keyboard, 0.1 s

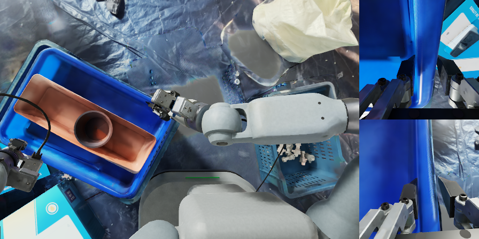R -19 750 75, -60 75 28, 43 0 90, 27. L -410 752 -78, -25 96 12, -44 0 -90, 26. Camera 1253, 11 99 1, 99 -11 0

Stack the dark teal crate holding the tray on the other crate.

R> s1 z24 L> z24
